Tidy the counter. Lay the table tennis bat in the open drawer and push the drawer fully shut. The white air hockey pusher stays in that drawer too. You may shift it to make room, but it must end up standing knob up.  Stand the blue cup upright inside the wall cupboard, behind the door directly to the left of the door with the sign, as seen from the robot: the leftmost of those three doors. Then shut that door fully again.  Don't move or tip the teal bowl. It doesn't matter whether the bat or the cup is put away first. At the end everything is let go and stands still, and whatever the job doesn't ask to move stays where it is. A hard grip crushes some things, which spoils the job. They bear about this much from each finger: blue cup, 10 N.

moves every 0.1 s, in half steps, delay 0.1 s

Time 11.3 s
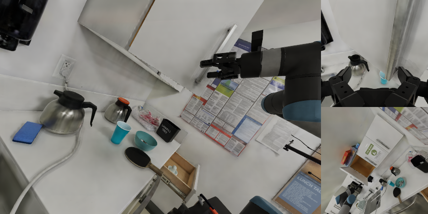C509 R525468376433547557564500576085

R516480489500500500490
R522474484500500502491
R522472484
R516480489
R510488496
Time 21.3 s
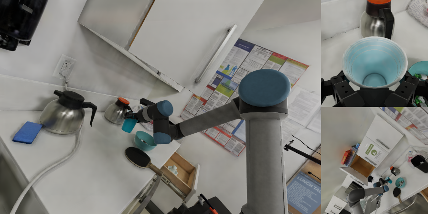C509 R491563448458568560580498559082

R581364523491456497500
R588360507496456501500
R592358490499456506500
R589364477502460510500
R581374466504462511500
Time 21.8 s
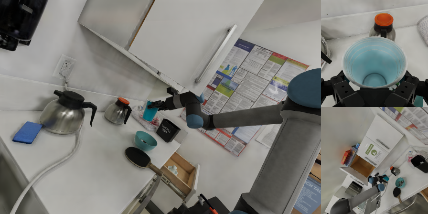C509 R510531449440569540556501583082

R571388462508468511500
R556408462508474511500
R541432469508482511500
R527460479503488508500
R512484490503494504500
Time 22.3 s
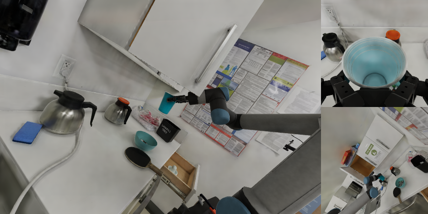C509 R523512441427561531539500592082

R504498497
hold
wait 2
R496498503
R485486505500494498500
R469468509499486496500
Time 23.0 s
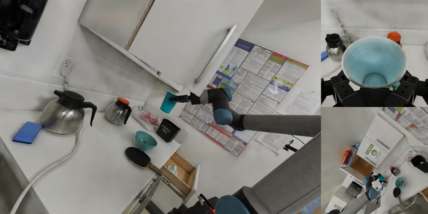C509 R522510441427561530538500593082

R453446510499476496500
R441428510499470496500
R430412506499466496500
R425402501499464496500
R423394491500462498500
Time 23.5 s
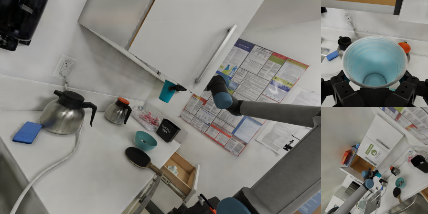C509 R510494443424564513516499599082

R426388482500460500500
R428386472500460502500
R435390466498462502500
R443398461499464504500
R453408461499470504500
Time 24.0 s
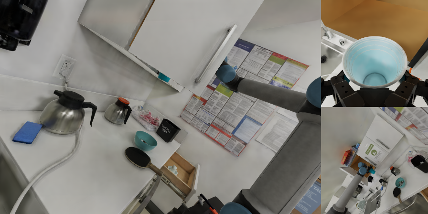C509 R495470436424564489486500599082

R463422464501474504500
R473442470499482504500
R482464481500488502500
R490484491
R496496499
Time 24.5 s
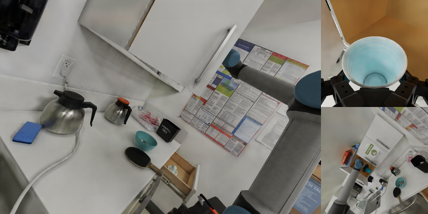C509 R489457430424562479473500596082

hold
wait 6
R477498498
R417498490
R345500472
R295506450
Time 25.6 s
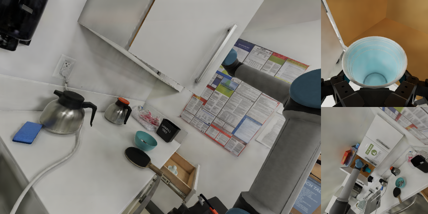C509 R477457429424562479473500596082

R298510433
R352510442
R429506467
R483502493
hold
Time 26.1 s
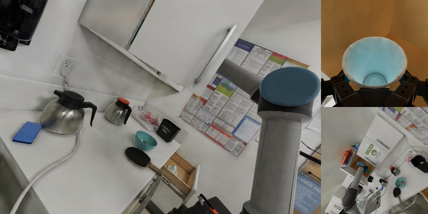C509 R448459419424562479473500596082

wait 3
R500512502
R500524500
R502534500
R502520500
R502512500
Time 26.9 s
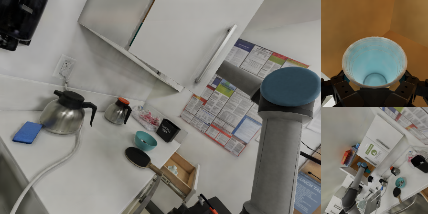C509 R448464419425562479473500596082

R502506500
R506512499
R508512501
R514516502
R517518503
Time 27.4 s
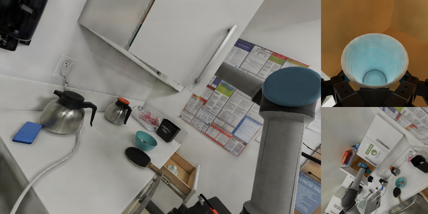C509 R449467419424562479473500596082

R516516501
R517502503
R519492503
R521490505
R523486504
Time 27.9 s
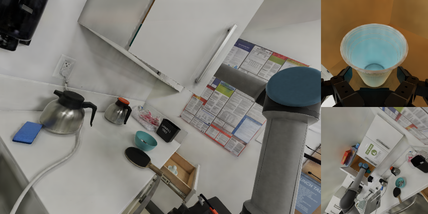C509 R452468420424562479473500596082

R525480504
R529476505
R529474505
R529474505
R518480501
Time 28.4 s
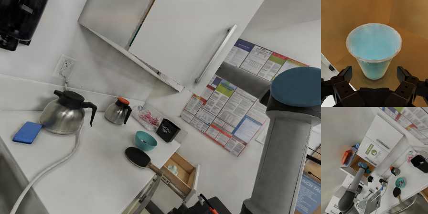C509 R458465422425562479473500596082

R510488498
R504492497
R504494497
R502494498
R502494498
R502496500
hold
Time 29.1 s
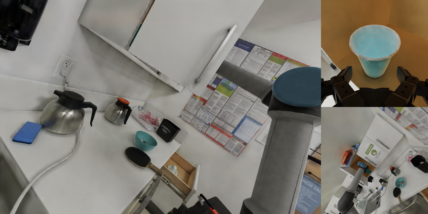C509 R459463422424562479473500596082

hold
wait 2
R515496506
R556484521502504498500
R616468537505508493500
R676456545506510489500
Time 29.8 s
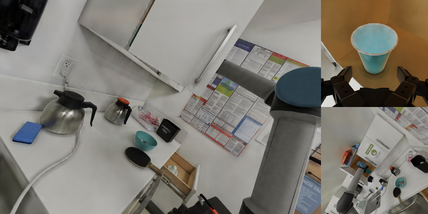C509 R467461425425563481475499597082

R719450535507512485500
R746454515506514485500
R752464481505514483500
R745478450502512486500
R718490424500510486500
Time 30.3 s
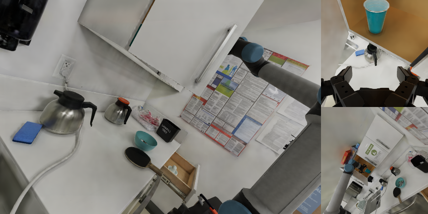C509 R520451426432572491484498599082

R683502410498510488500
R642510407498508490500
R600514420499506494500
R558512447
R525508478
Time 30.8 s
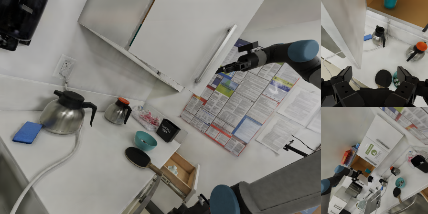C509 R551452407436576494490499599082

R506504497
R500504502
R501502504
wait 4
R500502488500504500460
R500504476500506500460
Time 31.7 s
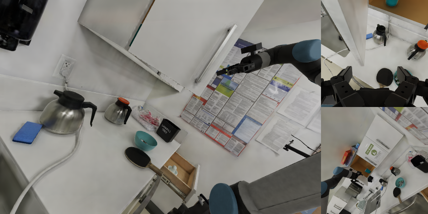C509 R552453406436576494490500600079

R498504466500508500460
R499504470500508500460
R499504468500508500460
R499504468500508500464
R498504466500508500478
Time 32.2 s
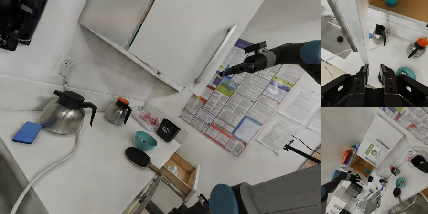C509 R552453399436576498497500600008

R497504468500508500492
R496504466500508500500
R494504466500508500500
R494504466500508500500
R494504475
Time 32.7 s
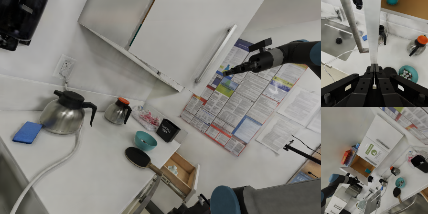C509 R551454392436576502503500600001

R490504475
R485504474500502500499
R483502474
R482502477
R478500479
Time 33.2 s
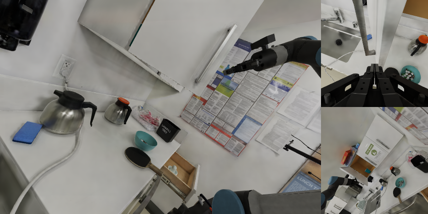C509 R548454387436576504505499600001

R483502485
R479502494
R476502502
R466502502
R470502503
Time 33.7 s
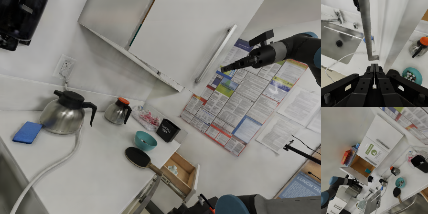C509 R543454385436576504505499600001

R478502514
R490502526
R496502525
R496500525500502502499
R494500525
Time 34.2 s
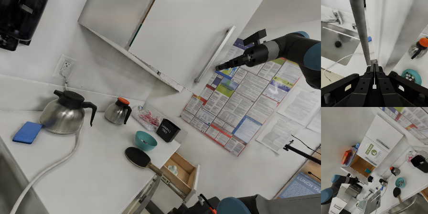C509 R540455389436576504505499600001

R494500534499502504499
R492500534499500504499
R492498536499502506499
R492498534
R494500534501502506499
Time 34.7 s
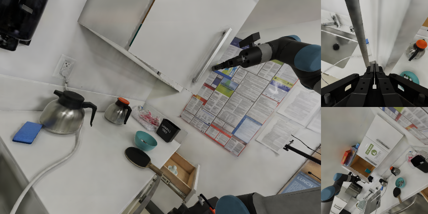C509 R538455397433574504507500600001

R494500534
R491500532501500506499
R489500532
R489500532501502506499
R490500534
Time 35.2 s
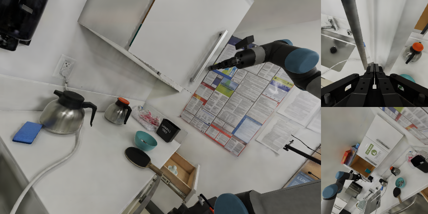C509 R536455404431572505507500600001

R487500533501502506499
R487502533
R487500533499502506499
R489500532
R487500531499502506499
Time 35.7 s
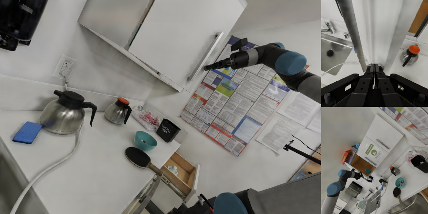C509 R534455411428569506509500600001

R485500531
R483500531501500506499
R483500531
R485500529501502506499
R485500529
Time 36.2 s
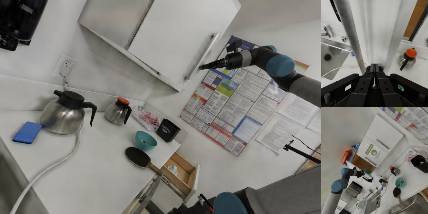C509 R531455418426567507509500600001

R483500529501502506499
R483500529
R482500527501500506499
R480500528
R478500526499502506499
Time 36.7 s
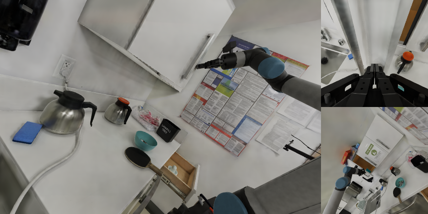C509 R527455424424564508510499600001

R478500528
R480500526499502506499
R478500526
R478500526501500506499
R478502526
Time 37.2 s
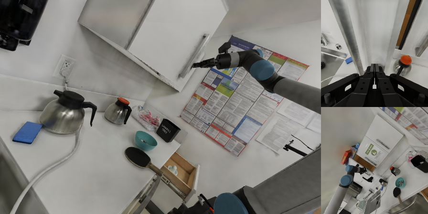C509 R523455430422562509511500599001

R478500524501502506499
R475500522
R475500522501502504499
R473502523501500504499
R476500524
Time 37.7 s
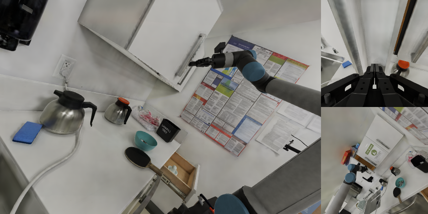C509 R518456436420559510512500599001

R474500525501500506499
R475498522
R473500523501502506499
R473500521
R473500521499502506499
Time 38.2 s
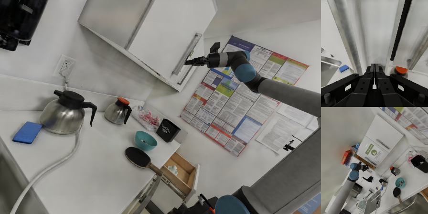C509 R512456441418556511513499599001

R473500519
R471500519501500506499
R471500519
R471500519501500506499
R471500519
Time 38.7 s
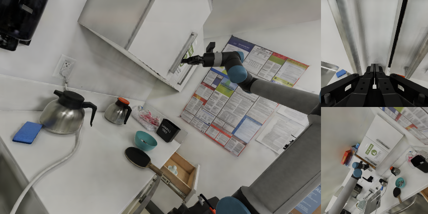C509 R506456446416554512514500599001

R472500517499502504499
R482500511
R483500509501502504499
R481500509
R477500510
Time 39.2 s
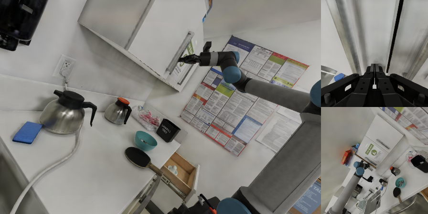C509 R502456449415551513515500599001

R479500510500500502499
R481500509
R481500507501500504499
R483500507
R485500507
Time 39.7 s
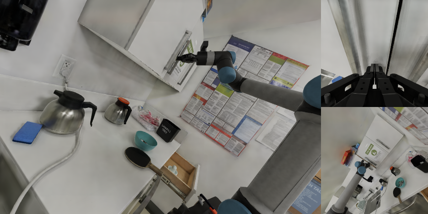C509 R498456451414549513515500599001

R487500506
R489500504500500502499
R489500504
R490500504
R490500504
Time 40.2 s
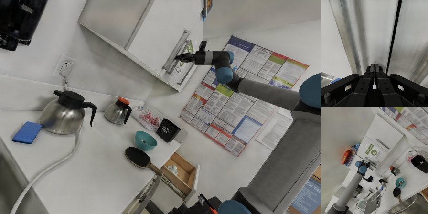C509 R496456452414549514515500599001

R492500503
R490500504500500502499
R492500501
R492500501
R494502501
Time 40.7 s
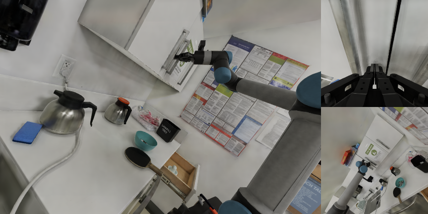C509 R494456452413548514516500599001

R492502503
R492500503
R492500503500500502499
R492498501
R492500501
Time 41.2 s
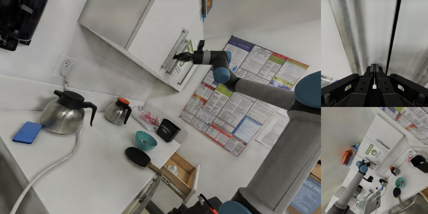C509 R493456453413547514516500599001

R492500501
R494502503
R496500501
hold
hold
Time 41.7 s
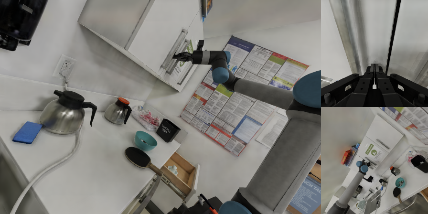C509 R492456453413547514516500599001

hold
R501512504500502500499
R510552510499504494499
R522610521495508485499
R541668523494512475499
R558712518493514469499
R580750505492514463499
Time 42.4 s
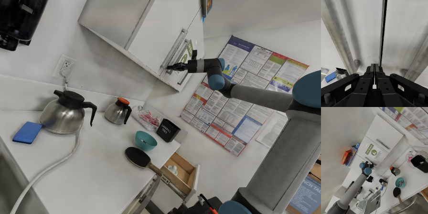C509 R498482457421559518522500598001

R599774485491512457499
R619782461488512451499
R635780436487510449499
R591674452492506467499
R597664437493502469499
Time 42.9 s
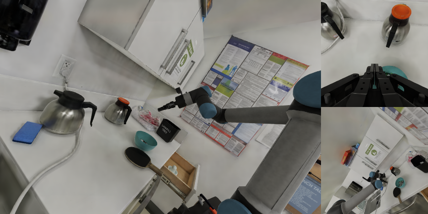C509 R523543448448584517530500595001

R610664418490500465499
R650712379486500456499
R638672381487498460499
R619636390490498465499
R592596411491496473499
